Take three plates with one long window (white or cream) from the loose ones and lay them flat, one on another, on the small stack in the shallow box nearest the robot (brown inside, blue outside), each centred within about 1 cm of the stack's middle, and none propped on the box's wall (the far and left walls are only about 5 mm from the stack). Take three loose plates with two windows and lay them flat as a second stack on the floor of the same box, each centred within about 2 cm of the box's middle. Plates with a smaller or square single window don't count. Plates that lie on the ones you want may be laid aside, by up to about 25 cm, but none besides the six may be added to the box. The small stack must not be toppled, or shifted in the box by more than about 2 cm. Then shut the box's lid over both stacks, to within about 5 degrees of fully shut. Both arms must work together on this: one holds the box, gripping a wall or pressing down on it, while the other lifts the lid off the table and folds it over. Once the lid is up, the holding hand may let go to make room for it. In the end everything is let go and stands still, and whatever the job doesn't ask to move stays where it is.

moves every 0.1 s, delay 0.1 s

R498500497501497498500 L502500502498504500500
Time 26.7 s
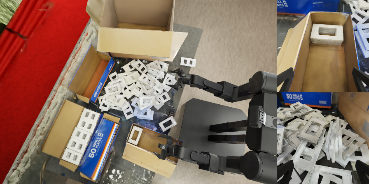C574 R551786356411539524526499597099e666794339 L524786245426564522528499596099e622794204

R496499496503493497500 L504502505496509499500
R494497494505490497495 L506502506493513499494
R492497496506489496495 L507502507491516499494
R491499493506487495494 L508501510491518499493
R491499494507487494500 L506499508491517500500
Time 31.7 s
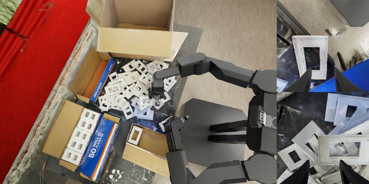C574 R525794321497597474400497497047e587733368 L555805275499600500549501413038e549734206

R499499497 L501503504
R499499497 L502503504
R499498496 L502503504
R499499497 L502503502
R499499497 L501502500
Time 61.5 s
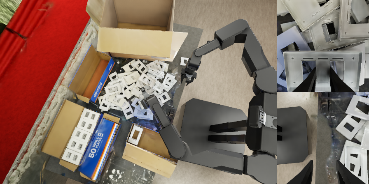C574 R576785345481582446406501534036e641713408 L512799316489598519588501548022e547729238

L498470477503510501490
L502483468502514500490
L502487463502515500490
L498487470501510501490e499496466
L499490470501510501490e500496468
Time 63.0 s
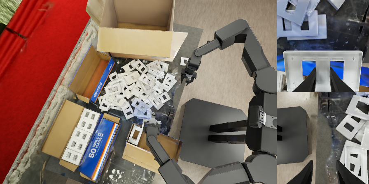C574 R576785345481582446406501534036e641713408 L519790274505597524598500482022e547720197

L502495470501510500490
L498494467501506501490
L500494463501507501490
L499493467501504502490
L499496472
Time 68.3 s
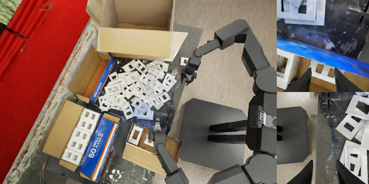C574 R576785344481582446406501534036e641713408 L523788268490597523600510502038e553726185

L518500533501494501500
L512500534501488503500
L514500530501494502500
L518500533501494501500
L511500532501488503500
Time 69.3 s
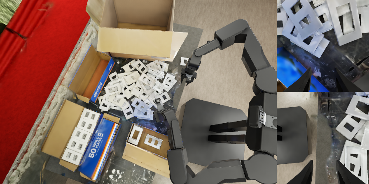C574 R576785344481582446406501534036e641713408 L530788299474595518590517539038e548735211

L506504527498487503500e496495541
L508507524498491501500e496490536
L509503528498493503500
L501501528499485505500
L504507531498485504500
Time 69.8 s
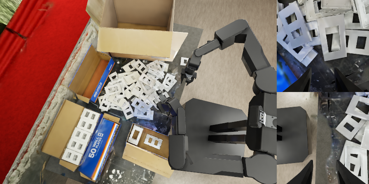C574 R576785344481582446406501534036e641713408 L532789310465593510576522561038e548735230

L509511531498488503500e507492550
L505518520498493502500e505492535
L498517512497499503500
L495513508
L499512504
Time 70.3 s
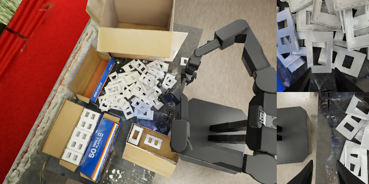C574 R576785344481582446406501534036e641713408 L534794322461592506569525568038e551735247

L504515502e502498509
L505516501e502497508
L500511500
L498506502
L500508501
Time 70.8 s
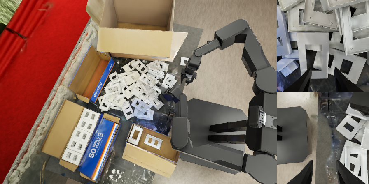C574 R576785344481582446406501534036e641713408 L534799324461592505568525569038e552736250

L501510501
L503512500
L504511499
L503508498
L503505499e499496503
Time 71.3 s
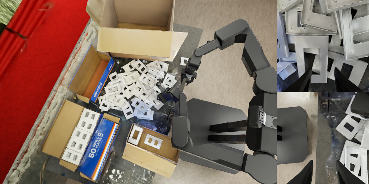C574 R576785344481582446406501534036e641713408 L534801325461592505568525569038e553736251

L503505498e499496502
hold
L498497500
L498498500
L499498500
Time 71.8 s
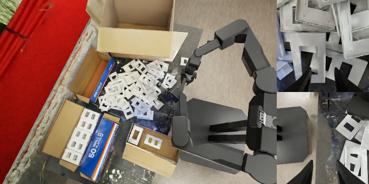C574 R576785344481582446406501534036e641713408 L535803325462593505569525568038e553736252

hold
hold
hold
hold
L499507499500501501500
L497513498501501502500
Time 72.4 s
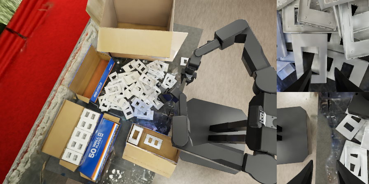C574 R576785344481582446406501534036e641713408 L535803325461592505569526568038e553736252

L498517496
L499518493499499500500
L499517493
L497514495
L497515495
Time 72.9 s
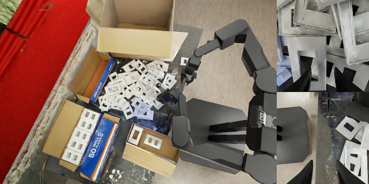C574 R576785345481582446406501534036e641713408 L533807325459591507569526567038e554738252

L498515495
L500514496
L501513497
L502510497
L503507498
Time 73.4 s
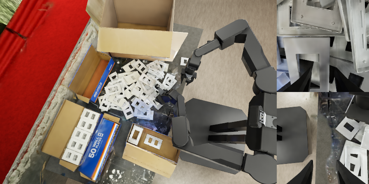C574 R576785345481582446406501534036e641713408 L532810324458591506569527567038e555740252

L503506499
L503506499
L503506499
L503505499
L501502500
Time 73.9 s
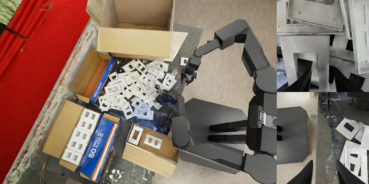C574 R576785345481582446406501534036e641713408 L533811323459591505569527567038e555741252

hold
hold
hold
L500499500500500500470
L500500500500500500470
L500500500500500500482
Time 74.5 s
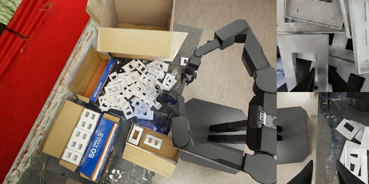C574 R576785345481582446406501534036e641713408 L533812323459591505569527567021e555741252

L500500500500500500493
L500500500500500500493
L500500500500500500493
L502493498
L505485495
L504468497
L499453498
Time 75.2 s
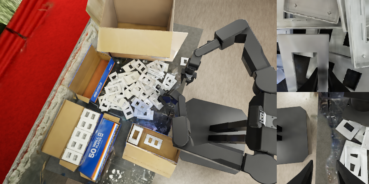C574 R576785345481582446406501534036e641713408 L536809323461592505569526568015e554740251

L488445493501501503490
L487448488
L488463482500505499490
L487475479500511498490
L483486470499514496490
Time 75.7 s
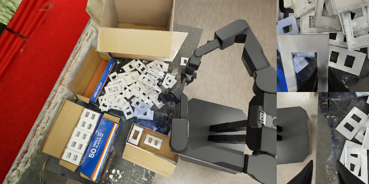C574 R576785345481582446406501534036e641713408 L533789320462592508575526561015e548726243

L480490465498515495490e487477454
L476492462498515496490e489476453
L473492461498516498490
L484498470498508498490
L483499470498508498490
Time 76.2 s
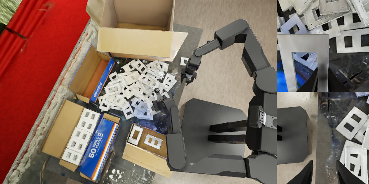C574 R576785345481582446406501534036e641713408 L524787305472595514590520538015e544719226

L484499470498515496490
L479497470497507499490
L470498462497504499490
L478499465497513497490
L478498469497506498490
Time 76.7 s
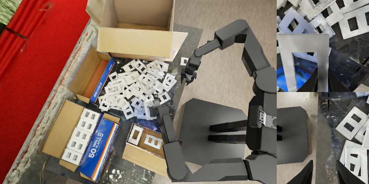C574 R576785345481582446406501534036e641713408 L523788298483597518598515513015e543715217

L471498464497504499490
L477498465498512497490e501491481
L478498468497506498490e501494484
L471498465497504499490
L476496467498512497490
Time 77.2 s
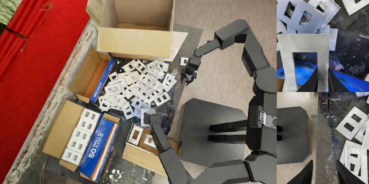C574 R576785345481582446406501534036e641713408 L516789286493598517599509493015e543712210

L475495471498506500490
L471496465497504500490
L477498462497512497490
L476498469497505499490
L474495471498502500490
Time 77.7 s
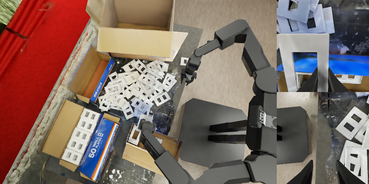C574 R576785345481582446406501534036e641713408 L510790274502599515596502471015e543709210

L478496468499509498490
L479496474498504499490
L477496478499497501490
L482497480e501501495
L483497481e501502494
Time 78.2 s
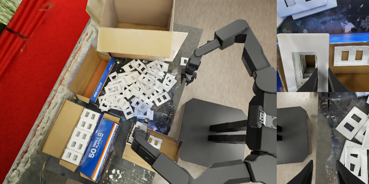C574 R576785345481582446406501534036e641713408 L502791261506599512592499462015e543708210

L490506488502497500490
L496516489
L499519492
L499510496
L499505501
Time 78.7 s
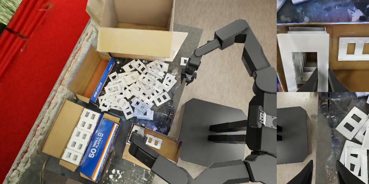C574 R576785345481582446406501534036e641713408 L498796255506599512593499463015e543712210

L499505502
L499507501
L500509500
L500508500
L500507500
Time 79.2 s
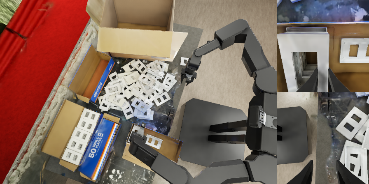C574 R576785345481582446406501534036e641713408 L498799256506599513593500463015e543713212

L500506500e499498505
L500504500e499497504
L500501497
L499499498
L499499498
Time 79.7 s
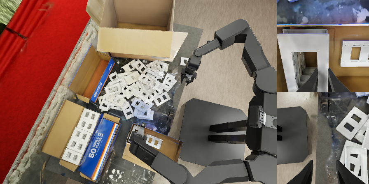C574 R576785345481582446406501534036e641713408 L498801256506599513593500464015e543714213

L499499498
L499499498
L499499498
L499499498
hold
hold
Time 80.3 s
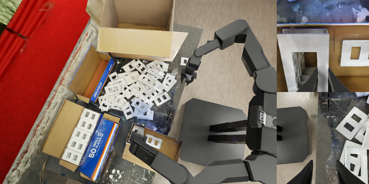C574 R576785345481582446406501534036e641713408 L498801256506599513593499463015e543713213

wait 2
L499499499500500500521
L499499499500500500521
L499499500500500501516
hold
L501499501
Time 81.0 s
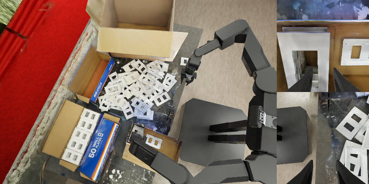C574 R576785345481582446406501534036e641713408 L498801255505599512593500464034e543713213

L502499502
L501499502
L501486502
L500473501
L501467504
L503470507
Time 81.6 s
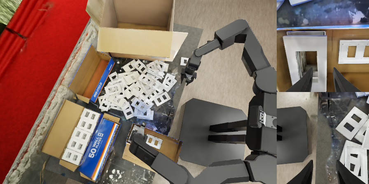C574 R576785345481582446406501534036e641713408 L498793257505599512593500464034e543710211

L513484518502493500500
L519493527503487500500
L516501513501494500500
L520505514501495498500
L518505519501490499500
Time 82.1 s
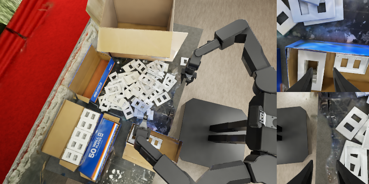C574 R576785345481582446406501534036e641713408 L503786268501599517597503478034e544707207

L528507528502491498500
L524509518501495497500
L523508519502496498500
L520505526503490499500
L529504534503491498500e501521503
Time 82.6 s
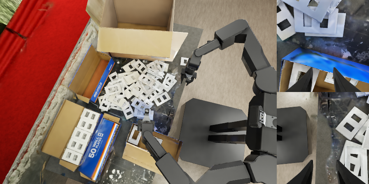C574 R576785345481582446406501534036e641713408 L509787279496598519600504499034e544710207

L525506523502496497500e501519502
L527507530504496497505
L523504532503491499505
L530503539504492498500
L528505530503497498500
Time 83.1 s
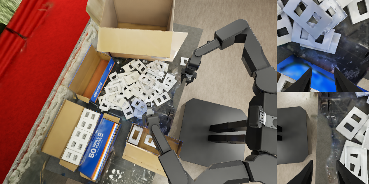C574 R576785345481582446406501534036e641713408 L515787289492597521599504515037e544715209

L526505528502496498500
L523504529502491499500
L530504538504491498500e502524522
L528505530503497497500e503521517
L526506528503496497500
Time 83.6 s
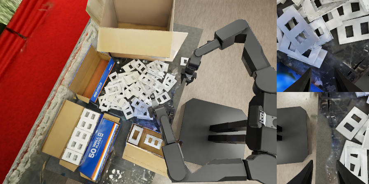C574 R576785345481582446406501534036e641713408 L526788304490596525595502530037e544722218

L520504528502489499500
L528504536503490499500
L534510539504493498500
L530515535503492499500
L519512521502495499500
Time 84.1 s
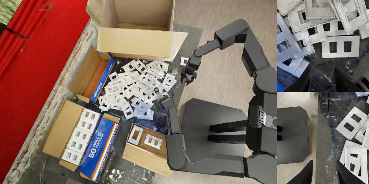C574 R576785345481582446406501534036e641713408 L532790316485596525588502548037e545728228

L516517516
L509521511
L510525511
L510523509
L506520505
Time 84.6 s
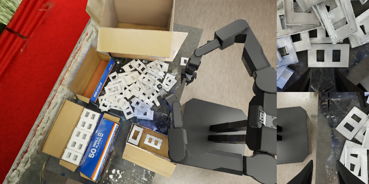C574 R576785345481582446406501534036e641713408 L539797324485595527587500549037e548734235

L502518502
L504518502
L506517503e507515505
L506516503e506514505
L507515503499499497500
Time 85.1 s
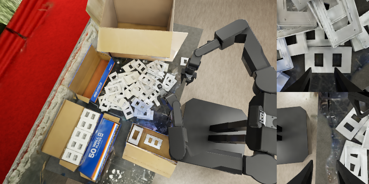C574 R576785345481582446406501534036e641713408 L538801324483595527587501549037e549737237

L504511503
L503510504
L504509502
L505508501
L504507501
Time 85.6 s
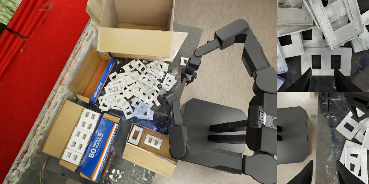C574 R576785345481582446406501534036e641713408 L539803325484595526587501550037e550739238

L504507501
L504507501
L503505501
L501502501
hold
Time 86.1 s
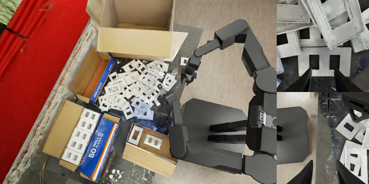C574 R576785345481582446406501534036e641713408 L540805325485596525587500550038e551740239

hold
hold
L502508500
L503515500501501500500
L504519499
L502515497
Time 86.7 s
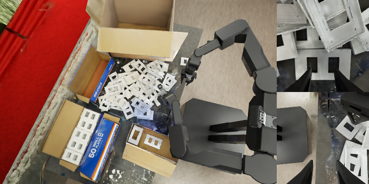C574 R576785345481582446406501534036e641713408 L541808326486595527587499549038e552741239

L499510498
L499508499
L500509499
L501511498
L500510499
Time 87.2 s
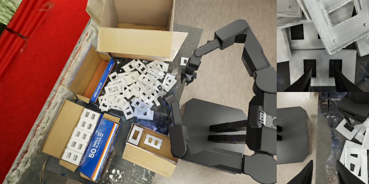C574 R576785345481582446406501534036e641713408 L541813326486595527587499550038e553744239

L500509498
L500506499
L500503499
hold
hold
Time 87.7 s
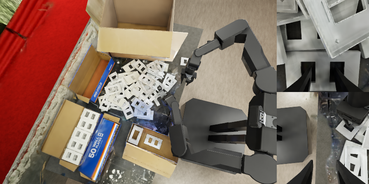C574 R576785345481582446406501534036e641713408 L541815326486595527587499550038e554745240

hold
L500501499500501500474
L500500499500501500474
L499500499499500500485
L499500499500500500491
L499500499500500501491
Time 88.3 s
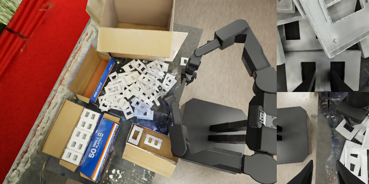C574 R576785345481582446406501534036e641713408 L541815326486595527587499549022e553745240

L499500499499500500491
L504500491
L508499484
L511492482
L509486482
L506469491
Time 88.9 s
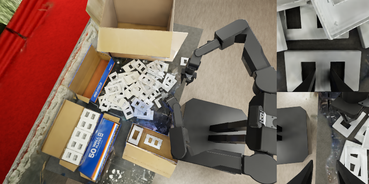C574 R576785345481582446406501534036e641713408 L544814321486596525587500550022e552743236

L503453497
L495440499503501502490
L492437495504500502490e488476482
L492453484503506501490e490480471
L492468478503511500490
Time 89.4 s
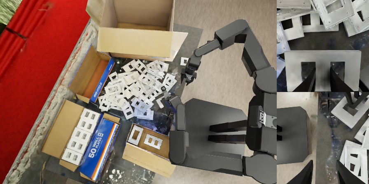C574 R576785345481582446406501534036e641713408 L545793318487596526589500545022e548736228

L486481466501512500490
L483485463502513501490
L485489468502510501490
L486490468501509501490
L489491468501513500490
